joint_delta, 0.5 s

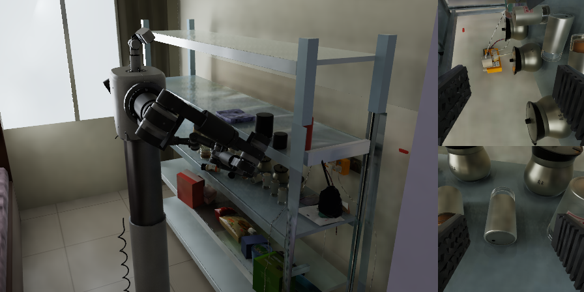R joints -36 89 -8 -82 -10 64 90, 556 -2 79, 83 31 -47, 35 -94 0, 58. L joints 61 62 130 81 -103 -25 -19, 539 146 131, 61 -77 -20, -6 21 -98, 58. Camera -287 -1655 904, 35 87 -34, 93 -37 0

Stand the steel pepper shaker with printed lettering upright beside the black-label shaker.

R497524500533501496497501 L500502500496499500505501
